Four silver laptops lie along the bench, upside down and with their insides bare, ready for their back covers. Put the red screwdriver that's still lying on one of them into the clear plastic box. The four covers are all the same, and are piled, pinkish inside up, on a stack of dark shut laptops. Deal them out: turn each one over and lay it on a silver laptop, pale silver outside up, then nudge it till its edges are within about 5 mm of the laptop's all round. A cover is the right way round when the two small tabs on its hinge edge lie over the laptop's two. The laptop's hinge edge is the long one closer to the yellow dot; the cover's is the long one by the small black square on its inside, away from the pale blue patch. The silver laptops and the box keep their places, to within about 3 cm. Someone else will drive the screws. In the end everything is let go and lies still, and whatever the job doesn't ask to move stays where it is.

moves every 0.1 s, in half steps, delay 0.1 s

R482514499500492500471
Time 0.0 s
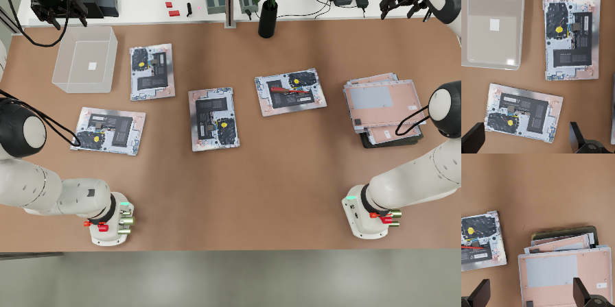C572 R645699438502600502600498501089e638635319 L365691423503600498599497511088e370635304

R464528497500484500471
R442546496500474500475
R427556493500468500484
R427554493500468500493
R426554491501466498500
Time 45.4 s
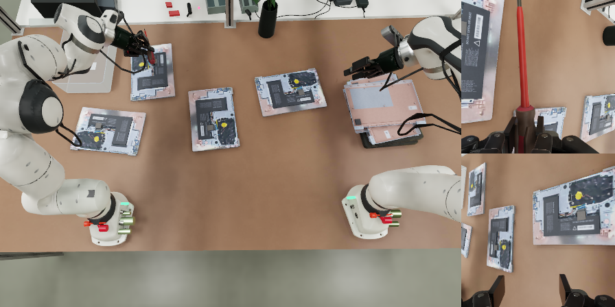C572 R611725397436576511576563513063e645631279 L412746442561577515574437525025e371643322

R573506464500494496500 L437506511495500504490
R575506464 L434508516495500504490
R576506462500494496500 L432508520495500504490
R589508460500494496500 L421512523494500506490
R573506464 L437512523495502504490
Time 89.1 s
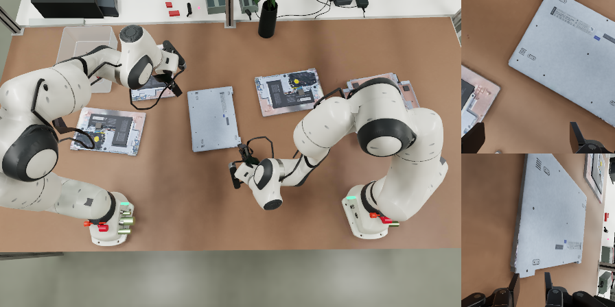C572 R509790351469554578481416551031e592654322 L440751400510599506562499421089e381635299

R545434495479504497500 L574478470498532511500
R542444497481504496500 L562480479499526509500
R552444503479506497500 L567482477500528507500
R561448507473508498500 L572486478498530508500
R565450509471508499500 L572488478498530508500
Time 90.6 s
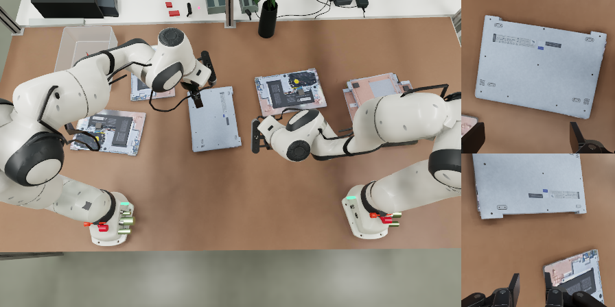C572 R534766364480581555501444583031e622632299 L464745386503600503532502405089e385636300

R566456519484504504500 L508504514
R562458516484504504500 L508504514
R561458518484504504500 L508504514
R560454517484504504500 L507504511
R564450522484506504500 L507502509
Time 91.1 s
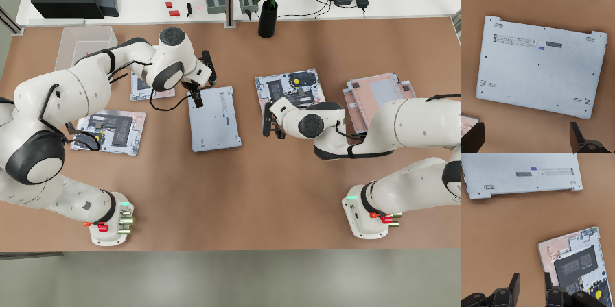C572 R547759371485588545508456589031e630631290 L465745387502600503531502405089e386636301

R572446527484508504500 L504502505
R560456520488506504500
R562454521486506503500
R566454523485508502500
R571450529483508501500
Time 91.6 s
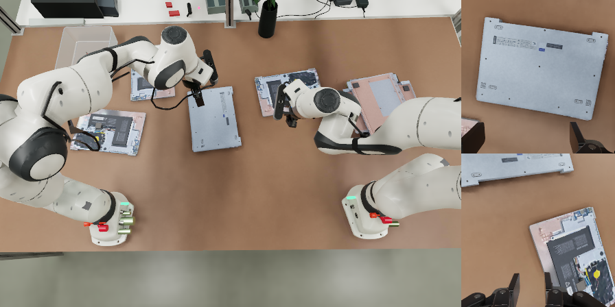C572 R558752377488592537515465593031e639630287 L465745388502600502531501405089e386637303

R552456522489506503500
R548454524488506504500
R549452527486506503500
R558448535482508503500
R546454532486506503500
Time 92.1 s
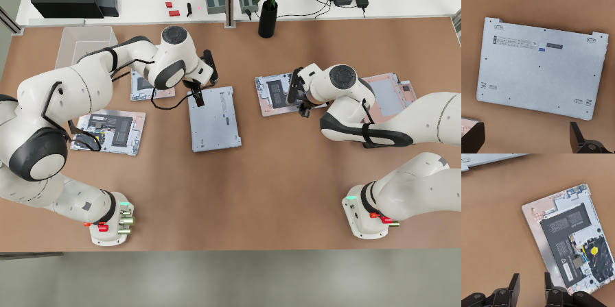C572 R569746382491595529522473594031e645631285 L465745388502600502531501405089e386637303

R547452535486508503500
R549452534486508503500
R556446538485510502500
R545454534487506502500
R547450538487508502500
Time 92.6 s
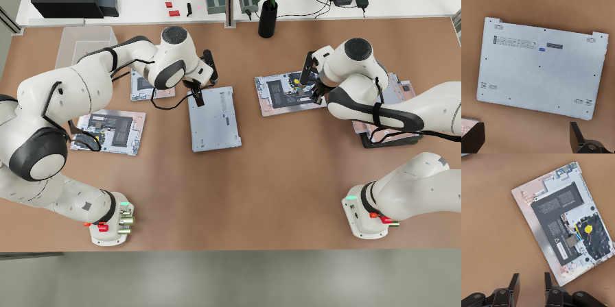C572 R581739388494598520529482594031e648631285 L465745388502600502531501405089e386637303

R552450541486510501500
R560448548483512501500
R546458544487508502500
R544460547487508502500
R537466543487508502500
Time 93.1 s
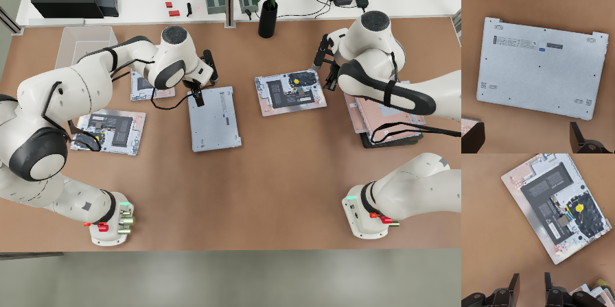C572 R592731393498599512537490592031e648631286 L465745388502600502531501405089e386637303

R535466542487508502500
R531468542489506503500
R521474536492504502500
R515478533493502503500
R511482528493502503500
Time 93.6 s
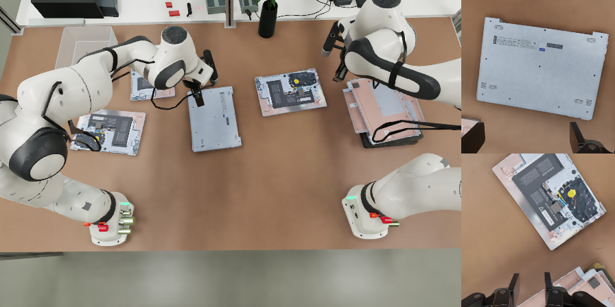C572 R600726398500600505543495590031e647630290 L465745388502600502531501405089e386637303

R509484524495502504500
R509484524495500504500
R507484523495500504500
R507484523495500504500
R507484523497500505500
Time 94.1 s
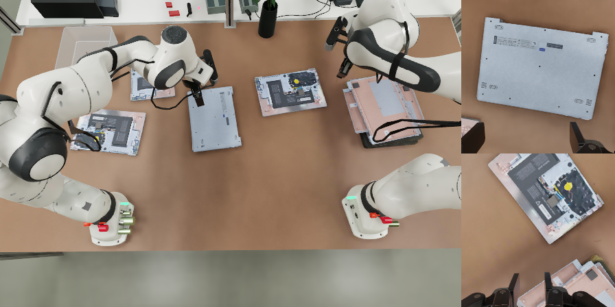C572 R603724400502600501546498589031e645630292 L465745388502600502531501405089e386637303

R502488520497498505500
R499490518499498506500
R493492515499496506500
R493494515500496507500
R493494512500496507500
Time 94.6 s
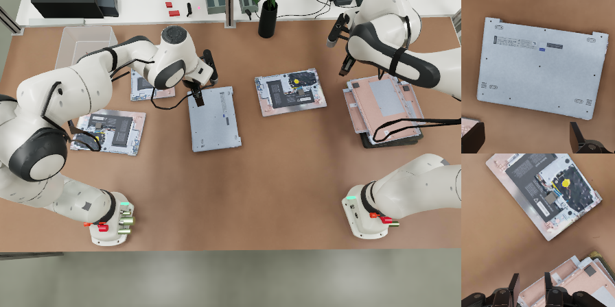C572 R604723401503600500547499588031e644630293 L465745388502600502531501405089e386637303

R493494512500496507500
R493494512500496507500
R493494512500496507500
R493494512500496507500
R493494512500496507500
R496494511501498505500
R497496510
R496498507
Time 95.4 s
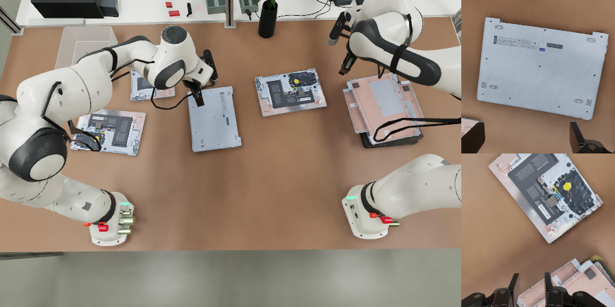C572 R604722403500600499546501589031e644630294 L465745388502600502531501405089e386637303

R493500503
R493502503
R495502501
R495500501
R495500501
R495500501
R495500501
R495500501
R496500502
R496500502
hold
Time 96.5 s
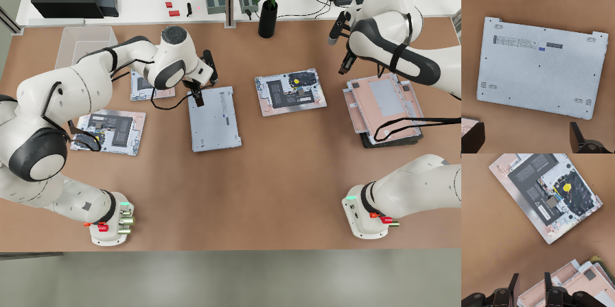C572 R604722403500600499546501589031e644630294 L465745388502600502531501405089e386637303

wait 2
L520514493
L538528488500502500500
L561546483500504500500
L581560481500504500500
L588566485
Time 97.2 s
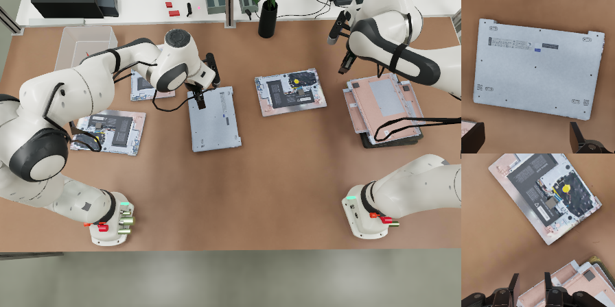C572 R604722403500600500546500589031e643630294 L468747385501600502528502404089e387637303

L595572489499502497500
L598570496
L603570499499500497500
L587556503
L588558501498498496500
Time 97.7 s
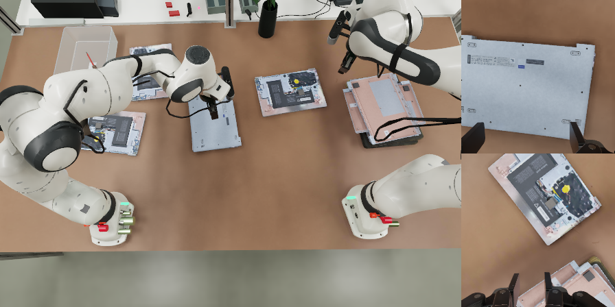C572 R603722403500600500546500589031e643630294 L481759380500600502524502403089e394641311

L590562502498500496500
L596568499
L585558502
L587564499499498497500
L588570501499500497500
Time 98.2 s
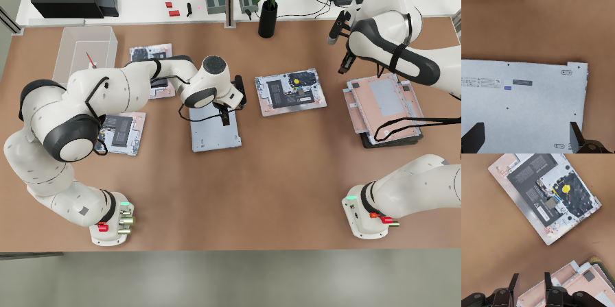C572 R603722403500600500546500589031e643630294 L491767378500600502521502402089e400646317

L592576499
L578566502
L578574502498498499500
L577580504498500499500
L582586503499502497500
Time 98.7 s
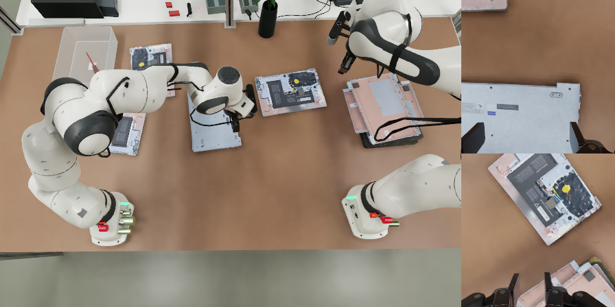C572 R604722403500600500546500589031e643630294 L501777375500600501518501402089e407653323

L571574505
L567584505499500497500
L562590505498502499500
L561598507500502500500
L555602505501504498500
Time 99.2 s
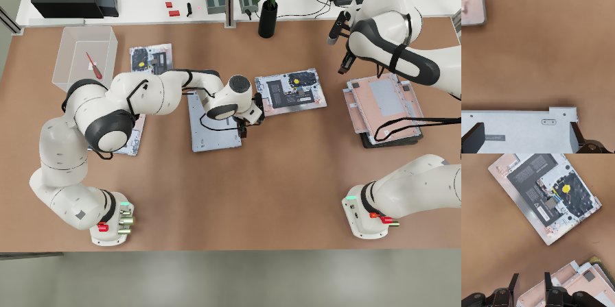C572 R604722403500600500546500589031e643630294 L509789372499600500514500401089e414662328

L547600507
L537582508499500497500
L523570512
L513556513
L509548512
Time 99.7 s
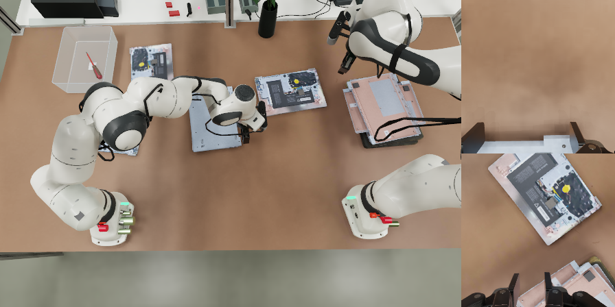C572 R604722403500600500546500589031e643630294 L512802371499600499510499401089e420670331

L510540511
L505530508
L501524505
L495520504
L493518503
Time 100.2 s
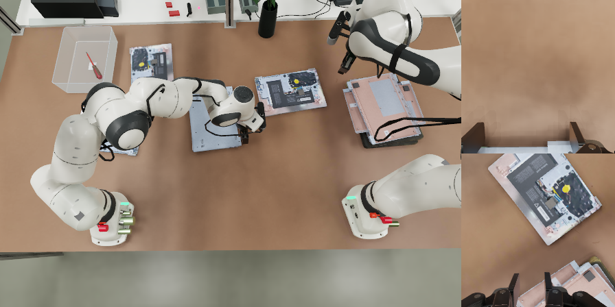C572 R604722403500600500546500589031e643630294 L512805372499600499511499401089e420672332

L487518502
L481516500
L481516500
L484514500
L488510500
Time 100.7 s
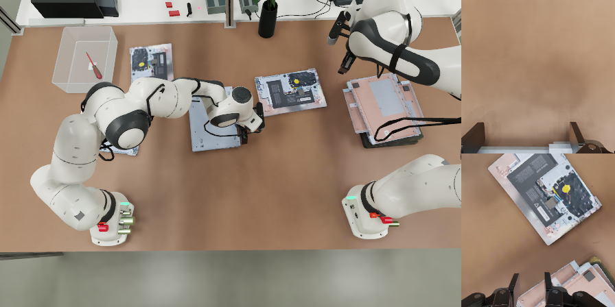C572 R604722403500600500546500589031e643630294 L511806372500600499511499401089e420672333

L493506500
L493506500
L493506500
L493506500
L493506500
L493506500
L493504500
L496502500
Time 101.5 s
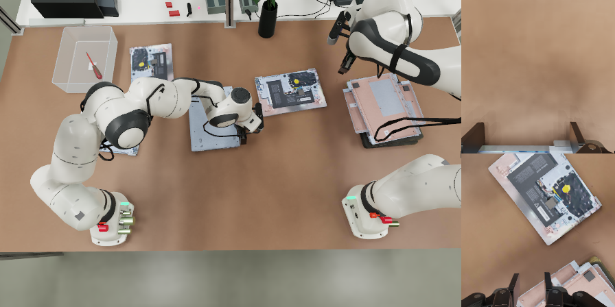C572 R604722403500600500546500589031e644630294 L510807372500600499511499401089e420672333

L496502500
hold
hold
hold
L496502500
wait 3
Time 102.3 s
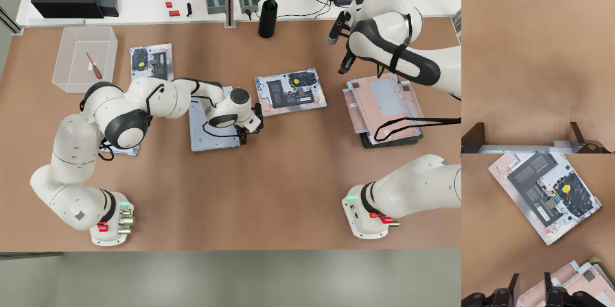C572 R604722403500600500546500589031e644630294 L510807372501600500511500401089e419672333

L496502500
L496502500
L496502500
L496502500
L504494500
L513484501
L520462502
L526440504
L516404505503502502500
L505376503506504501500
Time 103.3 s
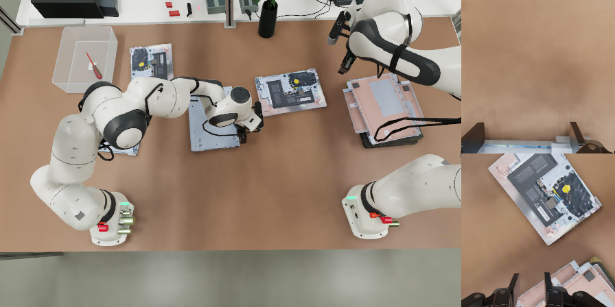C572 R604722403500600500546500589031e644630294 L510802373499600501512501401089e418668331

L477360503507504500500
L449356500510506499500
L417364499510506499500
L398374499509508501500
L384384498509510501500
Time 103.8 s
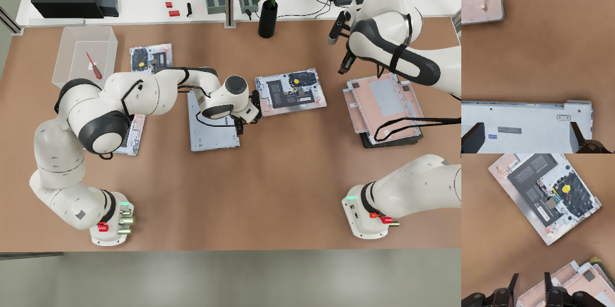C572 R604722403500600500546500589031e644630294 L503782377499600509512509401089e410656324

L382388499509512501500
L383392497508512498500
L387392498508512498500
L399396498509512496500
L410400498510514495500
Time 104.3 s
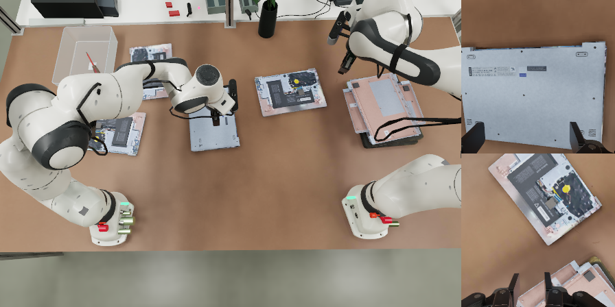C572 R604722403500600500546500589031e644630294 L477762381496599516510517402089e394641308

L436414494508514495500
L456428495508514495500
L485452493503512495500
L506470494501510494500
L519484495499510495500
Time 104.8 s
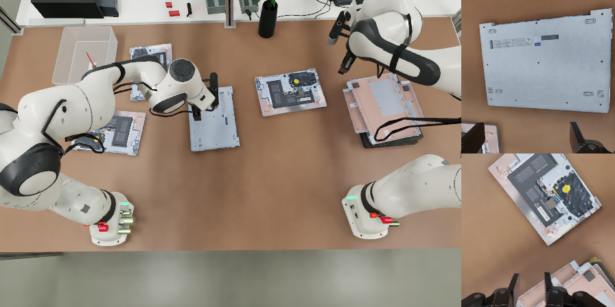C572 R604722403500600500546500589031e644630294 L464751381496598521509521403089e385635296

L527490498499510495500
L531490500499510495500
L531488502499510495500
L531486502499510495500
L531486502499510495500
L531486502499510495500
L531486502499510495500
L531486502499510495500
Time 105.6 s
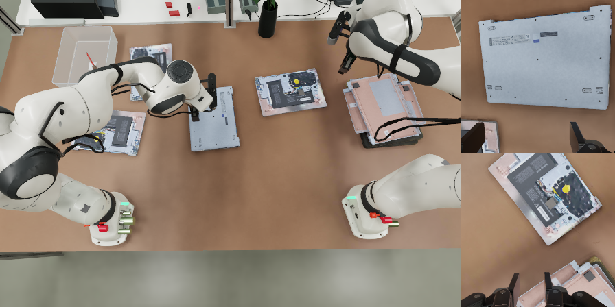C572 R604722403500600500546500589031e644630294 L463751380495598521508522403089e385634294

L531488502499510495500
L527490502499506495500
L520494502
L512496503
L510498503
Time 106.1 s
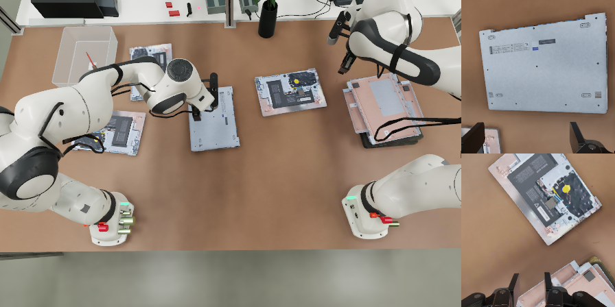C572 R604722403500600500546500589031e644630294 L466750380498598521506521402089e385635294

L510498503
L510498503
L510498503
L508498502
L506500501
L503502502
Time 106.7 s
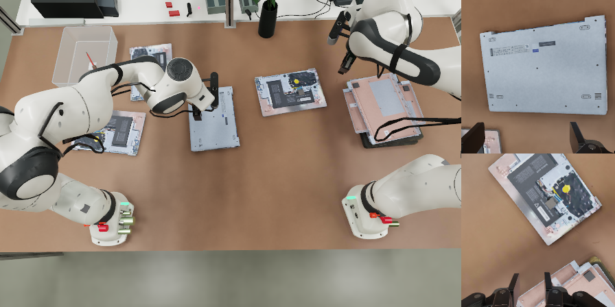C572 R604722403500600500546500589031e644630294 L467749380499598521505521402089e385635294

L503504502
L503504502
L503504502
L497514521496500500460
L490526540493500500460
L483540564491500499460
L480550579488498500460
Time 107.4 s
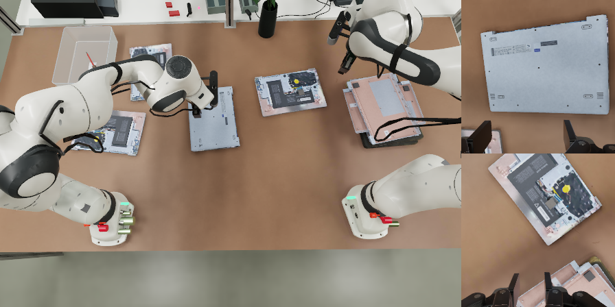C572 R604722403500600500546500589031e644630294 L466750383499598520505520402073e385635296

L486548573489498498460
L487552576488498497460
L488552579488500497460
L488554582489500498460
L485556587488498500468
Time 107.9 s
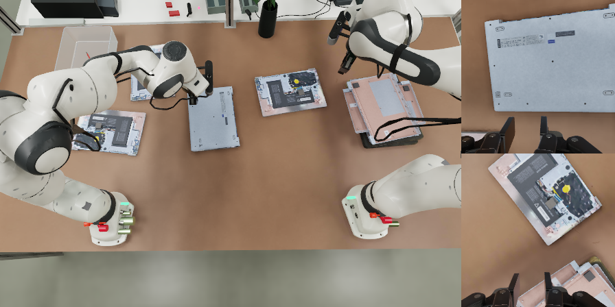C572 R604722403500600500546500589031e644630294 L461757396500599514506514401027e387638308

L485560587488498500478
L486562585487498499487
L485564584486498501500
L483566583486498501500
L482566580485498502500
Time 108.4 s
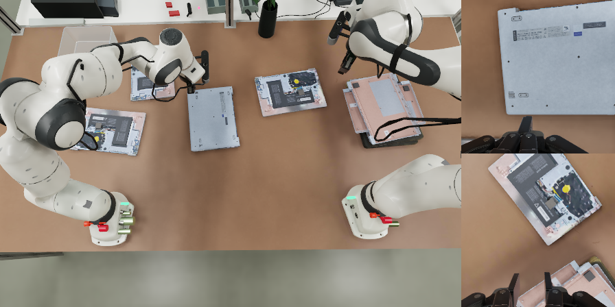C572 R604722403500600500546500589031e644630294 L457766411502600508508508401001e389645322

L481568578485498502500
L481572578482498503500
L483572576482500503500
L483578571480498502500
L484584570480498502500
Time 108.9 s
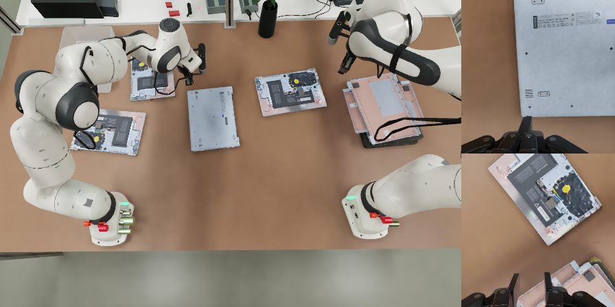C572 R604722403500600500546500589031e644630294 L452778425502600499509499400001e390657337

L487586564478498501500
L489590557476498502500
L491590546476498502500
L495578536477498503500
L499570525482498503500
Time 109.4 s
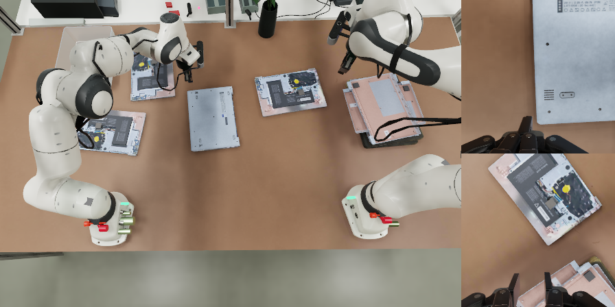C572 R604722403500600500546500589031e644630294 L449790434504599488510487401001e391670349

L501560514486498503500
L500552507489500503500
L499544502491500504500
L500532500492500505500
L499526495494500506500
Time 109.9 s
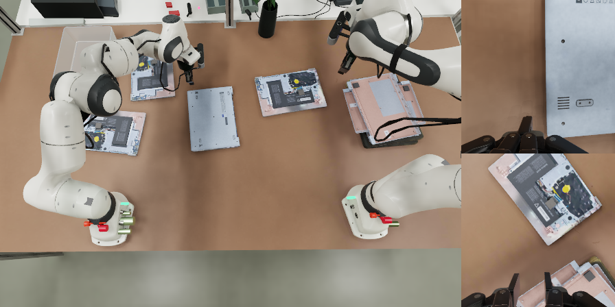C572 R604722403500600500546500589031e644630294 L449800436505598481511481403001e392681354

L499522490496502507500
L499522486496502507500
L500520484497502505500
L500518481497502505500
L498514480499502506500
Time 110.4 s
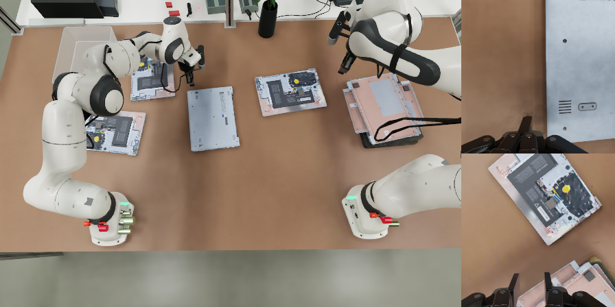C572 R604722403500600500546500589031e644630294 L450802436505598480511480403001e392683355

L497512482499500506500
L497510482
L496510484
L495510485
L495510485
L495510485
L495510485
L495510485
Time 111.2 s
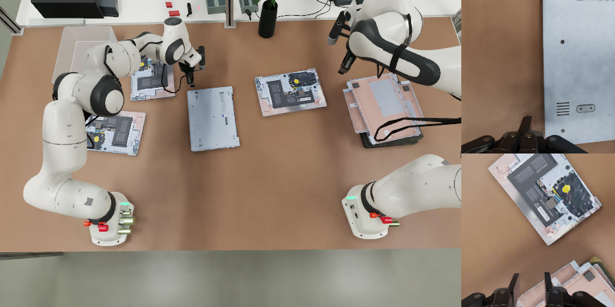C572 R603722403500600500546500589031e644630294 L450803435505598480511479403001e392683355

L494508487
L492504493
L494500499
L493498500
L493498503
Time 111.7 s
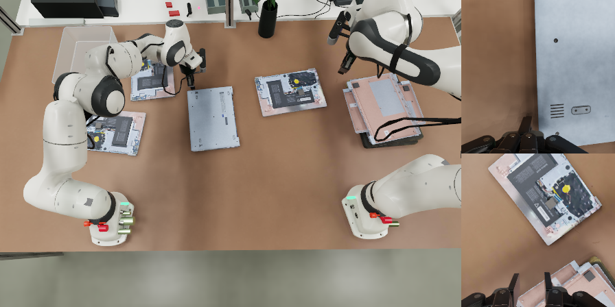C572 R603722403500600500546500589031e644630294 L450804433503598479511478403001e393683355

L493496503
L495496501
L495496501
L495496501
L495496501
L495496501
L495496501
L495496501
L497496501
L497496501
hold
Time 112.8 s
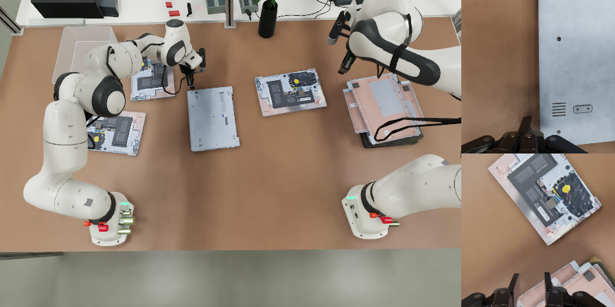C572 R603722403500600500546500589031e644630294 L450804433503598479512479403001e393683355

hold
hold
hold
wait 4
L497500501500502500524
L497500501500502500524
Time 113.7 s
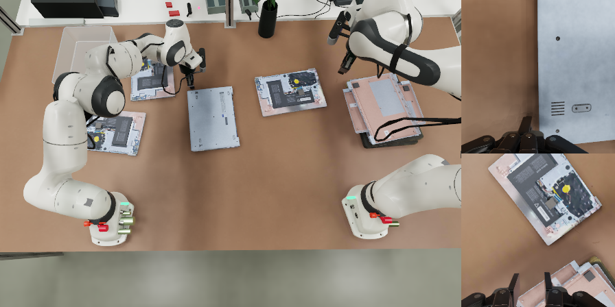C572 R603722403500600500546500589031e644630294 L449804433502598479512479403002e393682355

L499502502500502500522
L500502500500502500514
L500502496498502499505
L501502491
L501502491
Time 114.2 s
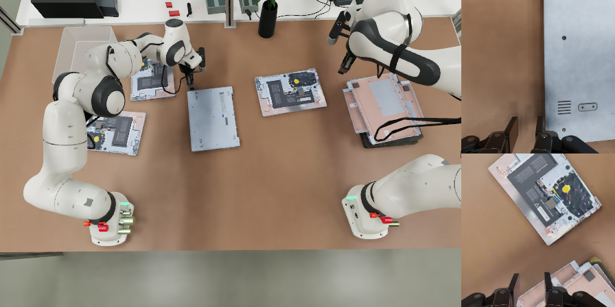C572 R603722403500600500546500589031e644630294 L449803434502598481512480403025e393682354

L501502491
L501502491
L501502491
L501502491
L501502491
L500494500
L499486509
L498462515
L498438522
L505402515
L511372504
L524358475499504497540
L533352452499506497540
